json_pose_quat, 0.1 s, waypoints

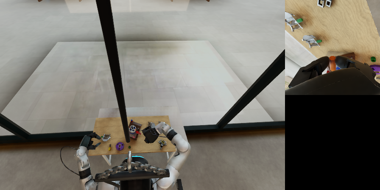R 311 -88 186, 46 13 -88, -75 59 -31, 12, tips -25 70 123, -24 89 121, -58 39 54. L 277 246 192, 21 -86 -46, 98 16 15, 20, tips 13 66 125, 12 89 123, 46 35 50. Camera -75 -17 1056, 66 -4 -75, -5 -100 1
{"right": {"position": [0.311, -0.088, 0.186], "rotation": [0.240, -0.450, 0.859, -0.052], "gripper": 0.012, "thumb": [-0.025, 0.070, 0.123], "index": [-0.024, 0.089, 0.121], "middle": [-0.058, 0.039, 0.054]}, "left": {"position": [0.277, 0.246, 0.192], "rotation": [0.433, 0.584, 0.625, -0.284], "gripper": 0.020, "thumb": [0.013, 0.066, 0.125], "index": [0.012, 0.089, 0.123], "middle": [0.046, 0.035, 0.050]}}

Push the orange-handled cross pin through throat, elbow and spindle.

{"right": {"position": [0.315, -0.089, 0.175], "rotation": [0.240, -0.490, 0.826, -0.141], "gripper": 0.000}, "left": {"rotation": [0.433, 0.584, 0.624, -0.286], "gripper": 0.026, "thumb": [0.013, 0.067, 0.125], "index": [0.011, 0.088, 0.122]}}
